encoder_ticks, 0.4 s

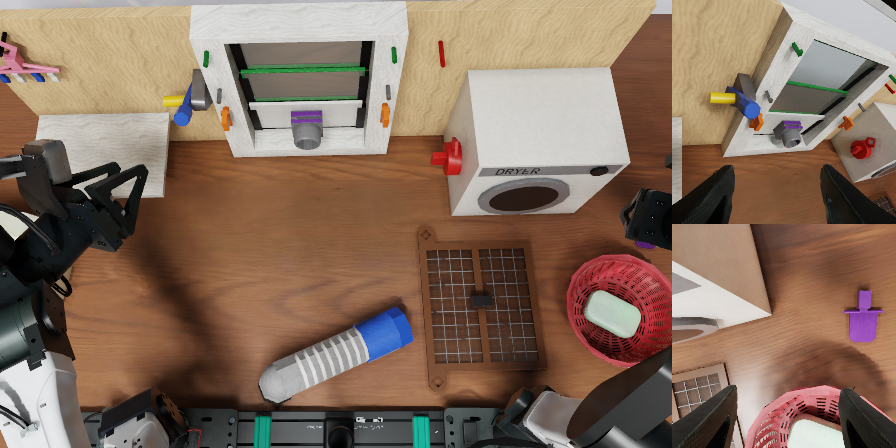R joints -40 84 67 -51 -16 -22, 282 -426 171, 44 -2 -90, -24 -97 -10, 53. L joints 29 51 48 -26 52 -6, 287 253 312, 85 -45 -29, -28 -84 47, 47. Camera 13 8 914, 33 0 -94, 0 -100 0
1597,2999,2805,1462,1864,1798,53,2377,2626,2593,1757,2644,1978,47

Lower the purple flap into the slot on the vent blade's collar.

1608,3383,3174,1304,2033,1795,54,2415,2521,2490,1797,2731,2291,48
